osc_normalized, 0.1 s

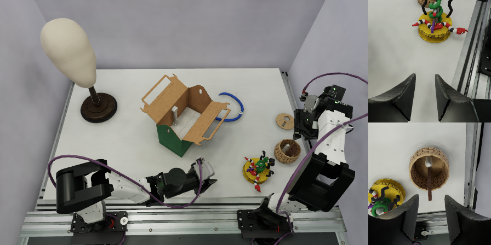R 270 -451 163, 34 -7 -94, -12 -99 3, 40. L 136 -113 109, 37 -90 -21, -93 -38 -1, 30. Camera -154 3 952, 53 -1 -85, -1 -100 1

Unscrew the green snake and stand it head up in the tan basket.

[-0.031, 0.063, 0.001, 0.025, 0.029, -0.096, 0.18, 0.000, 0.000, 0.000, 0.000, 0.000, 0.000, 0.38]
